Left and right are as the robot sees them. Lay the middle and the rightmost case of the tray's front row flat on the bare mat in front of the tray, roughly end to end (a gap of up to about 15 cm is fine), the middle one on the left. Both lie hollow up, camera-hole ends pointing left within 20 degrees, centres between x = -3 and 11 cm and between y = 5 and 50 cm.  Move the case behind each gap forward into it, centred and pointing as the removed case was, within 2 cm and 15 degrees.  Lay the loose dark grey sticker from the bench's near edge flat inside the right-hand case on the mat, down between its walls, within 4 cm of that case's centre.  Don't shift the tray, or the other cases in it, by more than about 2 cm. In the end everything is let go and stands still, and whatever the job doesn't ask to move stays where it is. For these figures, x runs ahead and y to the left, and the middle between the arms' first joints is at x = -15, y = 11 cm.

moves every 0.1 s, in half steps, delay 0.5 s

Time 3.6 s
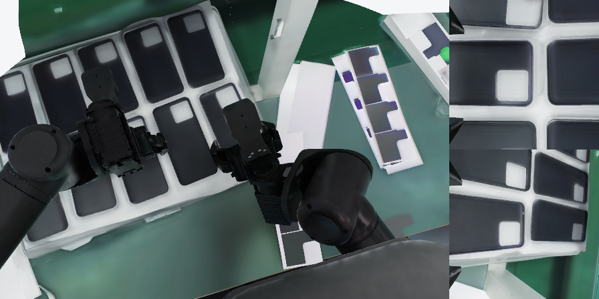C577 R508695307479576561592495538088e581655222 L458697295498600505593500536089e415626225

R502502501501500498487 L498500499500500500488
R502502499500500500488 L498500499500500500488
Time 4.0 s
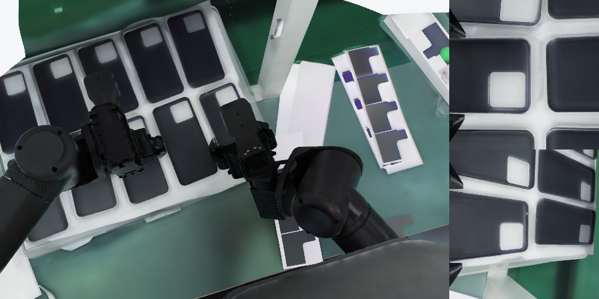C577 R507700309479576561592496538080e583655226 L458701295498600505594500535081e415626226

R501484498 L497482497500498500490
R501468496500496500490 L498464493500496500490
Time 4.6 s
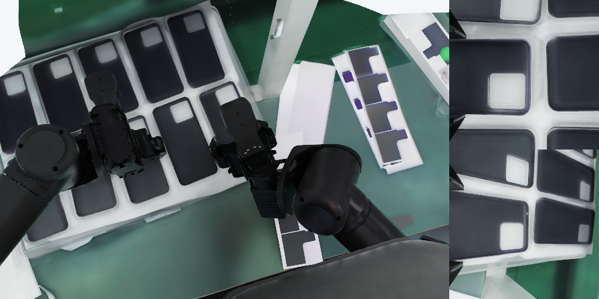C577 R507700309479576561592495538079e584655228 L457701295498600504594500535079e414624226

R497500410500438500490 L492504399500440500490
R496498412500438500490 L495506395499442498490
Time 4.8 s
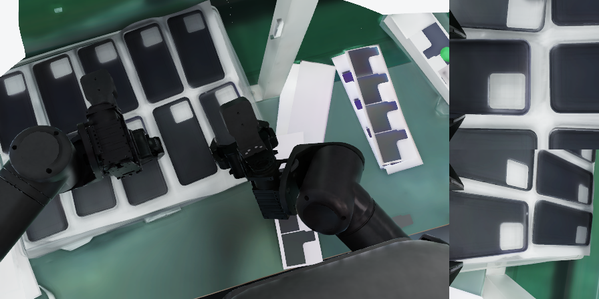C577 R506696306474577558589496545079e588654230 L456695293497600505590501544079e411623222

R494498412499438502490 L494504399499442498490
R494498414501438502490 L493504401499440498490
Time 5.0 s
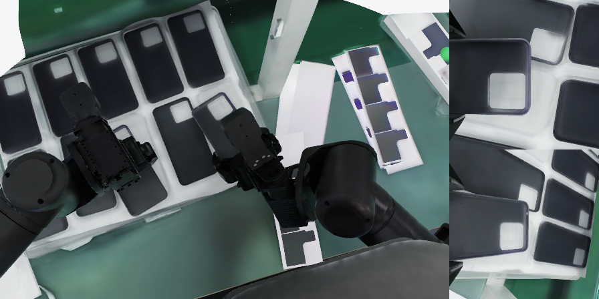C577 R505693298462577552578497562079e597652233 L454693284496600505578500563079e407622214

R496500412502438501490e536460553 L494504399499440498490
R497498410500440500490e520466549 L491504400499440498490
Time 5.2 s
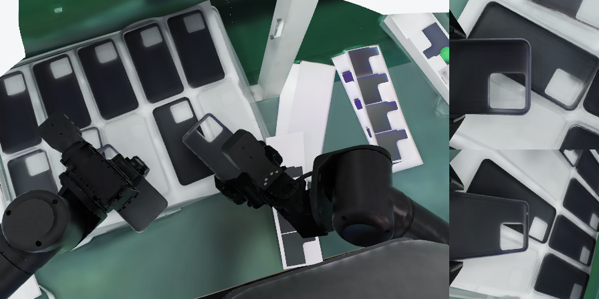C577 R505693290453577544566497575079e604649237 L453693277495600505566500575079e405620207

R495512410498440499490 L493520401499440498490e502496459
R494530412500438500490 L494534399499442498490e509504459
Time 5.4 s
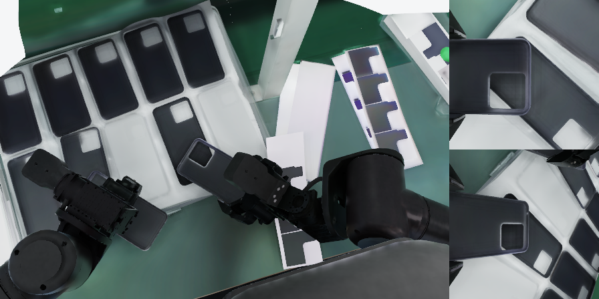C577 R504693278442577528543499590079e614643244 L451694265494600503542499591079e403619198

R499566440500458500490 L497570425496462499490
R502594468501478498490 L500602452496478499490
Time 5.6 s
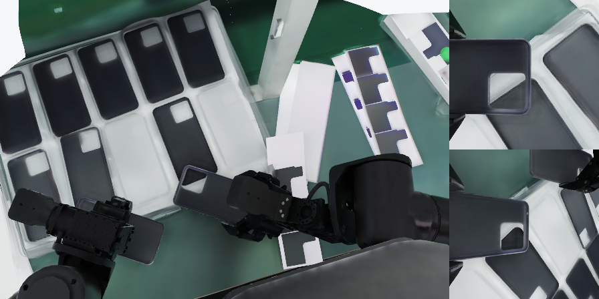C577 R503694272438576518526499596079e617640249 L450694257494600503525499597079e403619194

R504582485499490498490 L497584481498488499490
R498552491 L498556491
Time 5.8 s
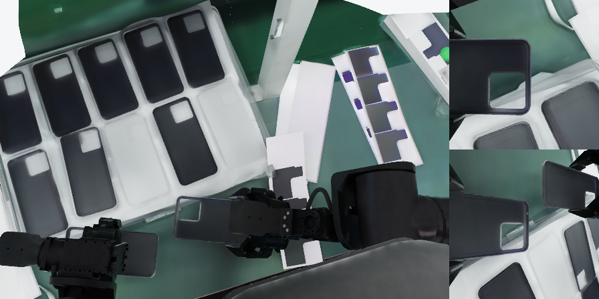C577 R502694259435576499499500600079e619636255 L448695246494600502496498600079e404619187

R498522499e495512486 L498526501
R497506495e499508487 L501508498
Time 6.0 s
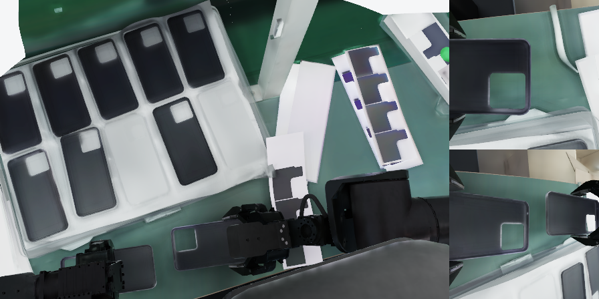C577 R502700253435576489481499598079e618635258 L448702238495600500481498598079e405621184

R500502494
R499502496
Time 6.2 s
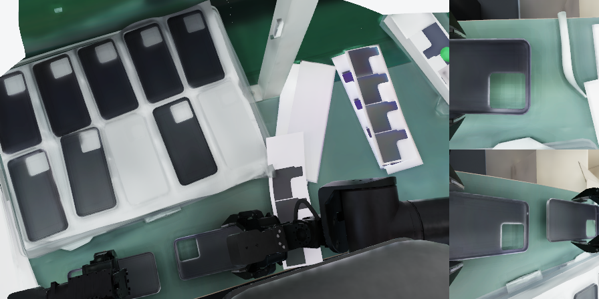C577 R503709251437576486477500597079e617635259 L447711235495600499477500597079e408624182

R499502496
R499502496
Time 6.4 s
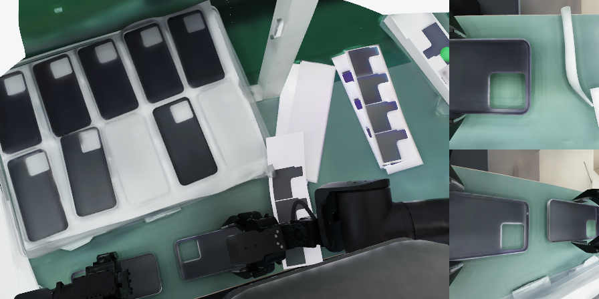C577 R502712251437576486477499597079e616636258 L447714235495600499476499597079e409625182

hold
hold
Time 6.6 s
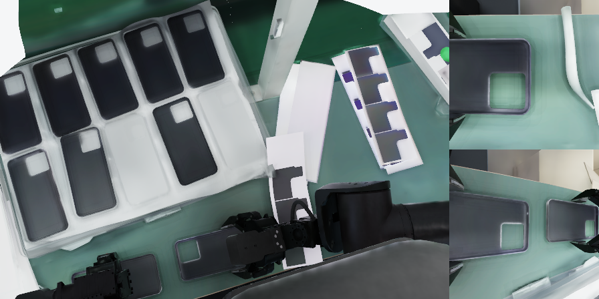C577 R502712251437576486477499597079e616637257 L447714235495600499476499597079e409625181

hold
R501500498500500500514 L500500500500500500514
R501500498500500500511 L500500500500500500512
R501500498500500500508 L500500500500500500509
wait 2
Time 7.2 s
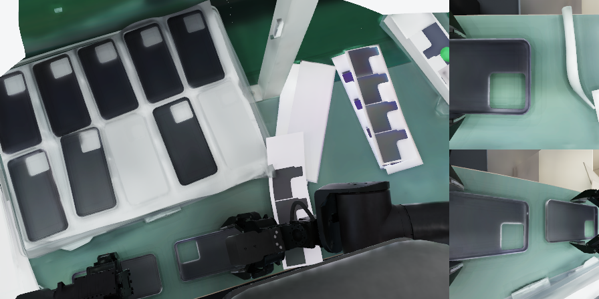C577 R502712251437576486477500597079e616637257 L447714235495600499476499597079e409625181

hold
hold
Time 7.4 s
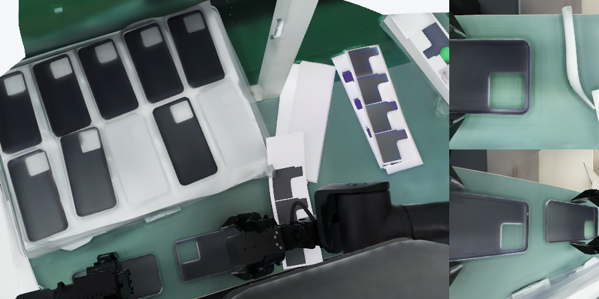C577 R502712250437576485477500597088e616637257 L447714235495600499476499597088e409625181

R499480502 L500480500
R499460502 L500460500
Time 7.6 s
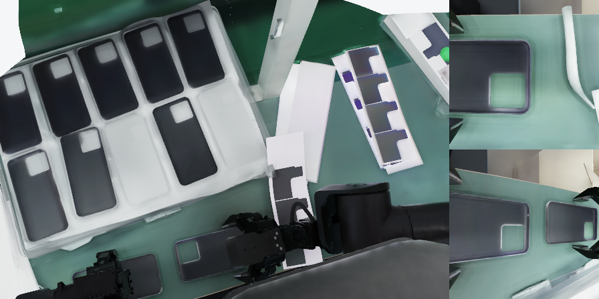C577 R502712250437576485477500597089e616637257 L447714235495600499476499597090e409625181

R497422510500502500500 L498420506500502500500
R498394516500506500500 L500392508500504500500
R487400559503524505500 L498402553501524504500
R481424594502542507500 L497424588499542510500
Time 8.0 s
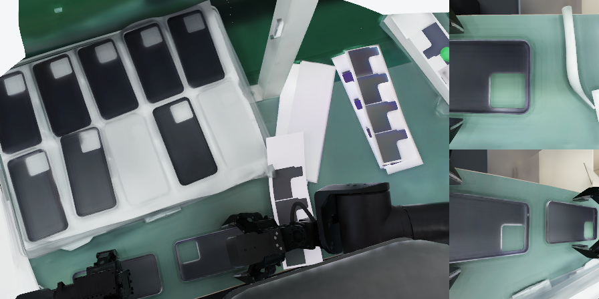C577 R502711250437576485477500597089e616636257 L447713235495600499476500597090e408624181

R482460615500554506500e480538449 L489456621504550516500
R478480622500558506500e462554438 L490482634505554514500
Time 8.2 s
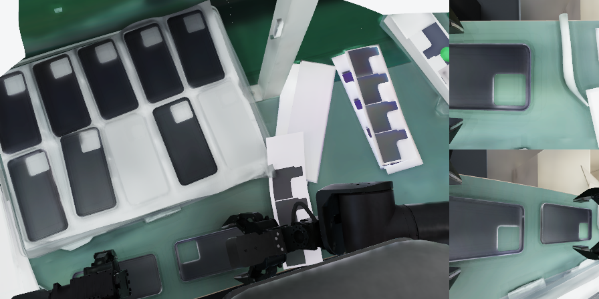C577 R503707250438577485477501597089e617636257 L447708235495600499476500597090e407623182

R482494622498562506500 L489490636504556516500
R482492623498562506500 L487488637506556516500
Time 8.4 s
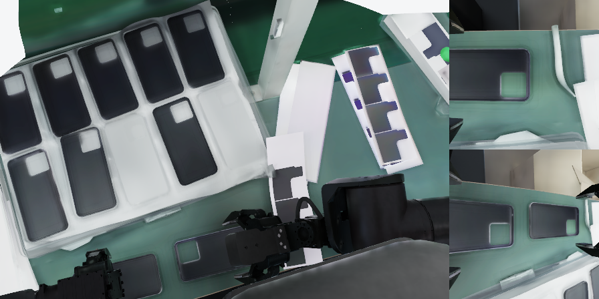C577 R502694255436576490485500599089e618635258 L448695238494600497484502599090e404619186

R482494623498558506500 L487490635507554514500
R481494625500556506500 L485490637509550515500
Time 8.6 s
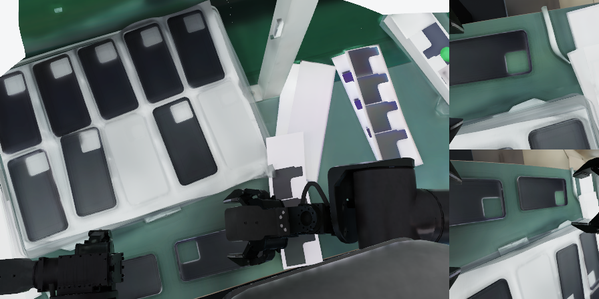C577 R500689267434575503504499600089e616638254 L447690250488599500503501600090e403619193

R482496623501554504500 L487492635511548513500
R482498623501552504500 L490494634511546511500
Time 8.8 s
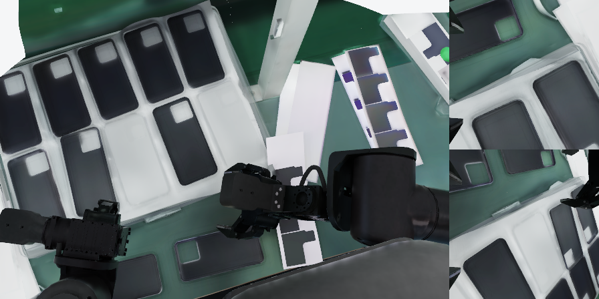C577 R498688280435574519526499596089e611643248 L446690263484599504524501597090e403619200

R481496625501550504500 L486494631509546513500e517478577
R481494627503550505500 L488494631511546511500e522476580
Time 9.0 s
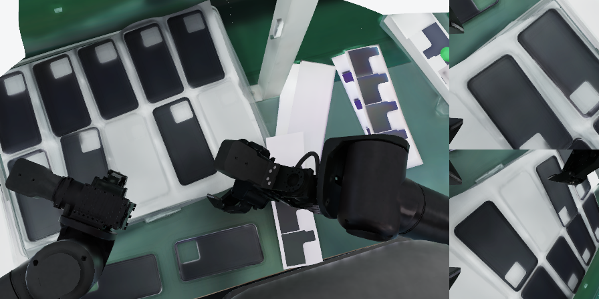C577 R497688290438573529542499591089e605647245 L446689273481598507540501592090e404619206

R480494623503548505500 L487494629512542509500
R482496617503548505500 L486496624512540509500
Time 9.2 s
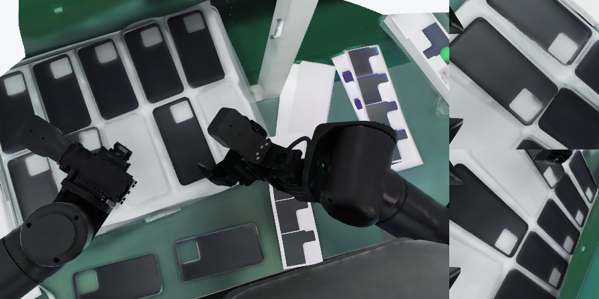C577 R495687303444572542559499580089e595651242 L445689287479597515557500582090e405618213

R484496591503536505500 L487494596510532509500
R489496565502522501500 L489494565507520506500
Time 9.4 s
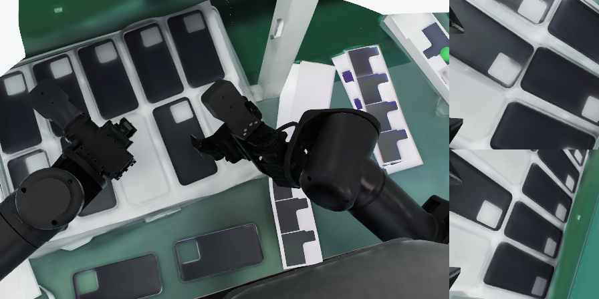C577 R494688319455571554577499564089e582653242 L445689304478595524574500568090e407617223

R492496531500510500500 L494498531501510502500
R495494511 L496498509
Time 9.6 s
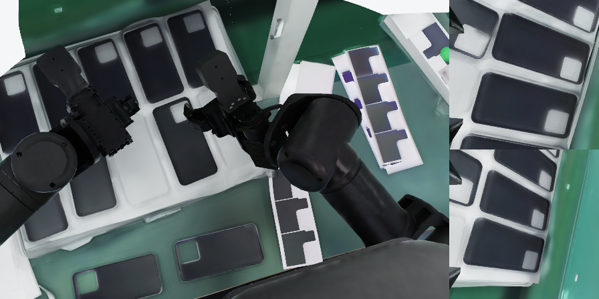C577 R492687329462570561585499553089e574653244 L444689314480593530582499557090e409615229

hold
hold
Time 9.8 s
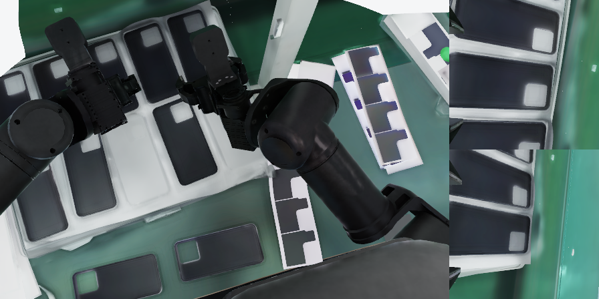C577 R491687342473568568593501536089e567650250 L443688329482591538590500543090e413613237

hold
R496504509 L498506506
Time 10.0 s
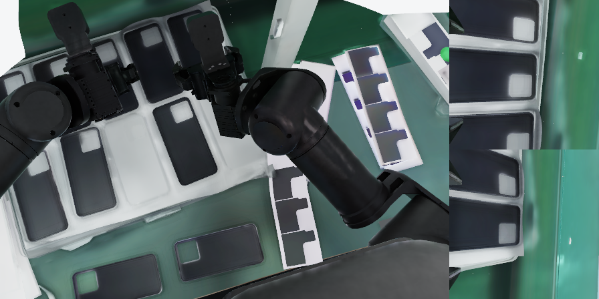C577 R490687345476569569595500532089e566649253 L443688332483590540592500539090e414612239

R494508515 L495512511
R488520530 L488528522
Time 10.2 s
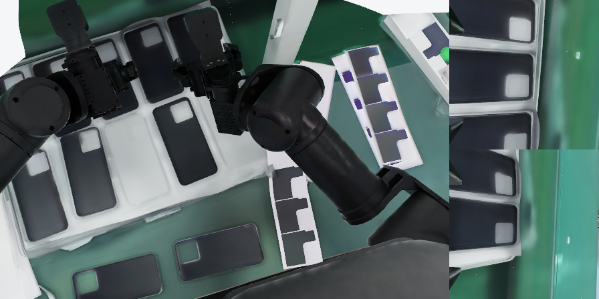C577 R490687346477568569595501532089e566649254 L442688333483590539592501539090e414611240

R482530543e494476548 L486540529
R484538543e492474547 L485546527
R489542543 L486548523
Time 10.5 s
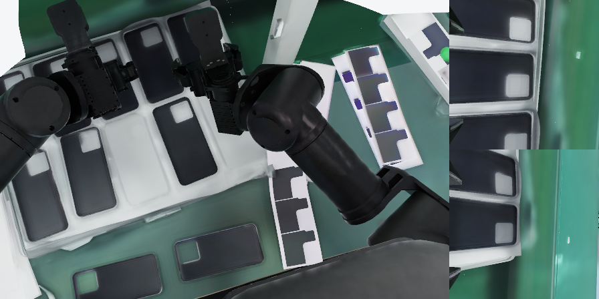C577 R490687346477568569595501531089e566648255 L442688333483590539592500539090e415611240

R493536527 L488538513
R494524513 L492526506
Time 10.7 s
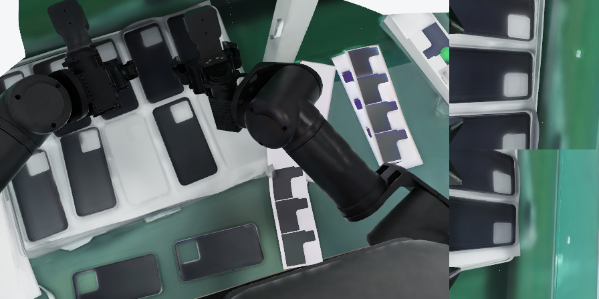C577 R489689348477568569595501531089e565648257 L442690334484590540592500538090e416612241

R498510506502500501476e509488521 L496514501499500502476
R498502501500500500476e515490523 L499506498500500500476
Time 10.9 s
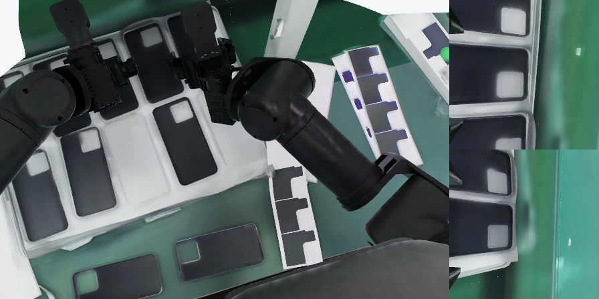C577 R487692352476568569595502531089e564645261 L441694338484590540592500538090e419613244

R505500503501500496483 L501502498500500500483
R503500503501500498487 L499502498500500500488
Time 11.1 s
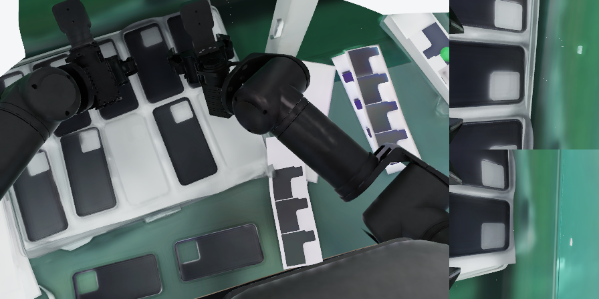C577 R486697357477568569595501531089e563643264 L440699340483590540592500538090e422614246

R504500501500500500487 L499502498500500500488
R504500501500500500487 L499502498500500500488
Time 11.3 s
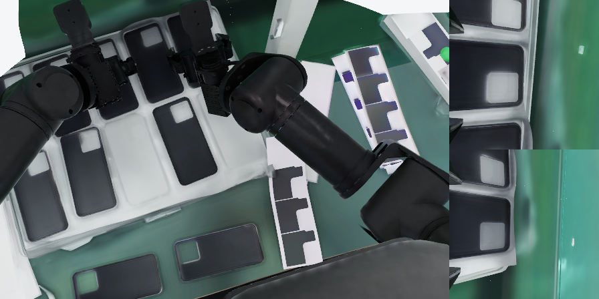C577 R485698357476568569595501531086e562642266 L439700341483590540592500539087e423614247

hold
hold
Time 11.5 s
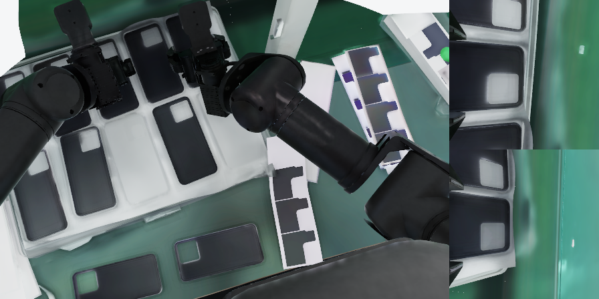C577 R485698357477568569595501531079e564641268 L439701341483590540592500538079e423614247

hold
R501484498 L501484498
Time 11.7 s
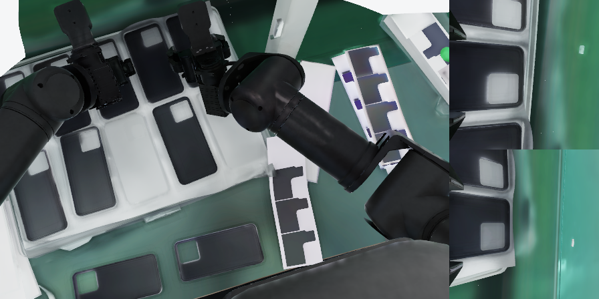C577 R485698357477568569595501531079e564641268 L439701341483590540592500538079e423614247

R501468496 L501468498
R518460463501498498490 L515450467
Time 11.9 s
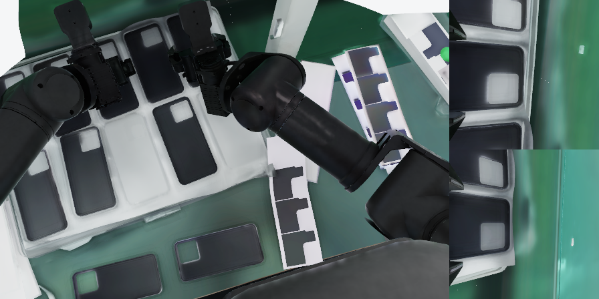C577 R486698357477568569595501531079e564641268 L439701341483590540592500538079e423614247

R534464426e570524477 L529440437
R544486398499496498490e583530460 L545468408501504498490
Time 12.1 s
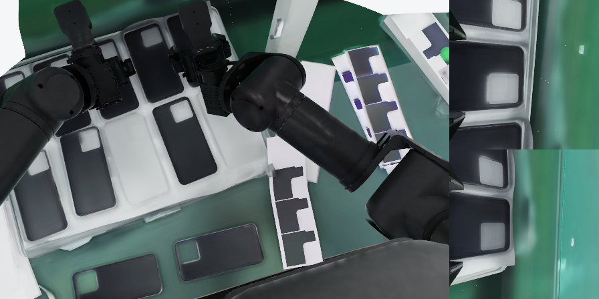C577 R486698357477568569595501531079e564641268 L439701341483590540592500538079e423614246

R546500388500494494490 L555492394501506498490
R548510382499494496490 L555502384499506498490e470530420
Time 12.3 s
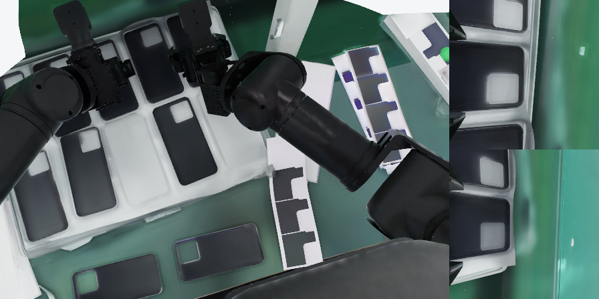C577 R486695357477569569595501531079e566642267 L439699339483591539592501539079e421614245

R548510382499494496490 L553502384e476530419
R545526392497496495490 L551514393
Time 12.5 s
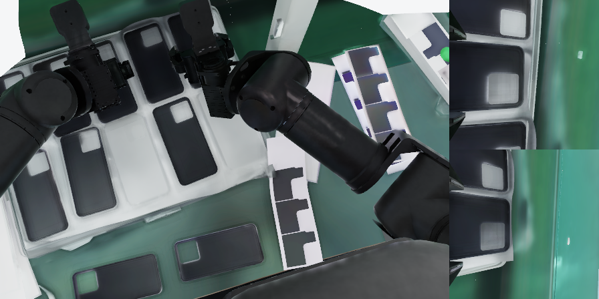C577 R489691350477569569595500531079e572644265 L441693333482590539592501539079e416613240

R536540402497496497490 L547526401501504496490
R524544442 L529534437
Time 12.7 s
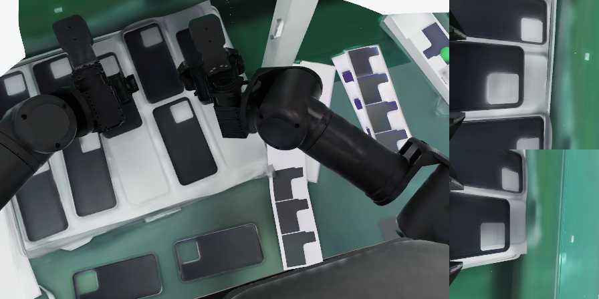C577 R494690339478569569594498533079e580647260 L446692322483590540592501538079e411614233

R508542477 L513538473
R501522498 L503520497
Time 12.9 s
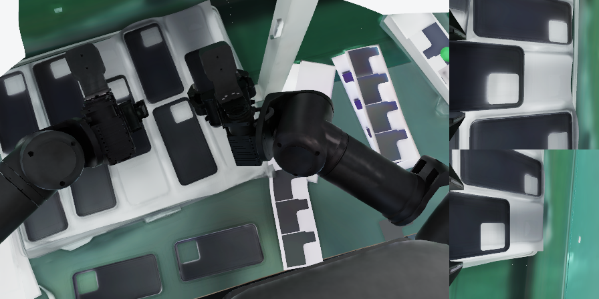C577 R500691328478569569594496534079e587649254 L450692310483590539593501537079e409617225

R501508498 L502508501
hold
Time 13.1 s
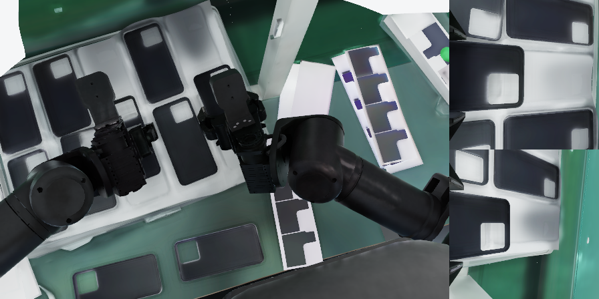C577 R503694318477570568593496536079e592650248 L455694300484590541593500536079e407619219

hold
R499502498500500500514 L501500502500500500514
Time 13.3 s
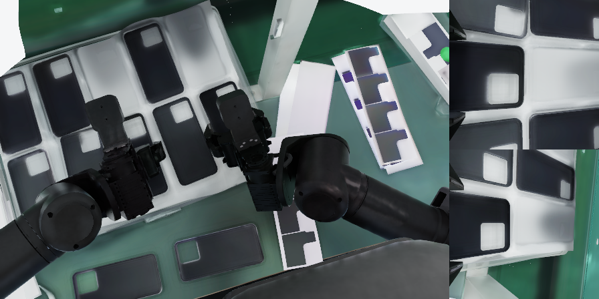C577 R504698315477570567593495536079e594651246 L456697297485590540594500535079e407620217

R499502498500500500509 L501500502500500500510
R500500500500500500506 L501500502500500500507
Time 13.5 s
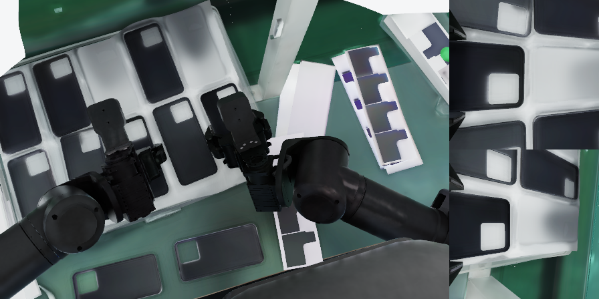C577 R505699315478571567593495536079e594651246 L456699297485590540594500535079e407621217

L499498502
hold
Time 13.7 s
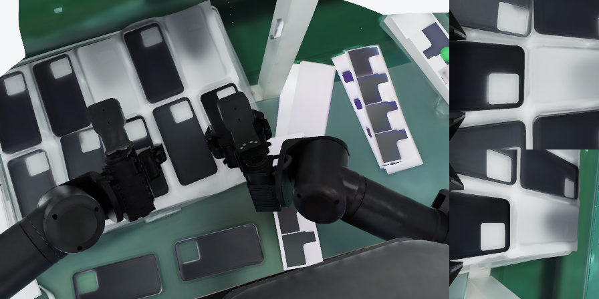C577 R505699315478571567593495536079e594651246 L456699297485590540594500535079e407621217

hold
hold
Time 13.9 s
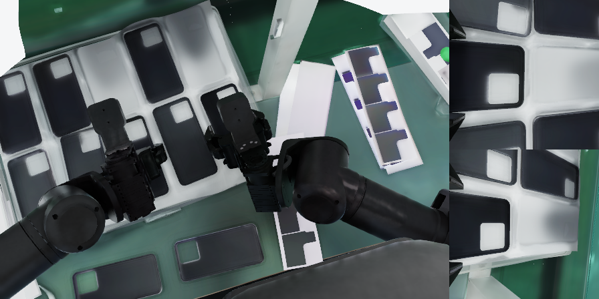C577 R505700315478571567593495536088e594651245 L457699297485590540594500535088e408621217

R501482498 L500496500
R503464497 L500492500
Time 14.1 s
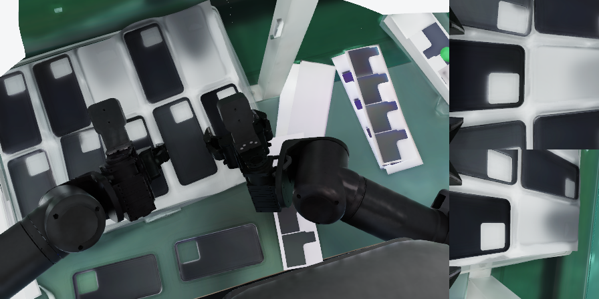C577 R505700315478571567593495536088e594651245 L457699297485590540594500535088e408621217

R539450477500502500491 L500482500
R573448457498502499491 L498474499
R597470437495502497483 L496464501
R605484431495504497488 L494458500
R609492425492504498482e600458427 L484452498
